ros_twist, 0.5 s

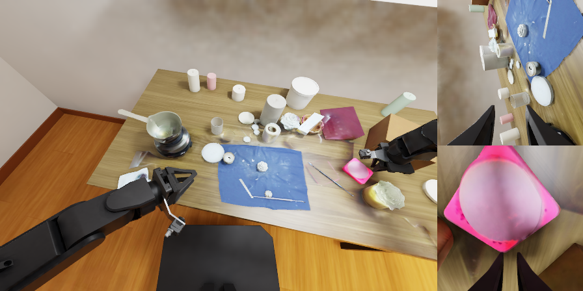R 454 -554 34, -1 -10 -100, 99 -14 1, 14. L 364 91 159, 53 -75 -39, -23 31 -92, 31. Base. Camera 216 27 579, 51 -2 -86, 1 -100 2

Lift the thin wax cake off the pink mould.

right_twist: {linear: {x: 0.000, y: 0.001, z: -0.018}, angular: {x: 0.00, y: 0.00, z: 0.00}}
right_gripper: {position: 0.015}
left_twist: {linear: {x: 0.000, y: 0.000, z: 0.000}, angular: {x: 0.00, y: 0.00, z: 0.00}}
left_gripper: {position: 0.031}
cmd_vel: {linear: {x: 0.000, y: 0.000}, angular: {z: 0.000}}
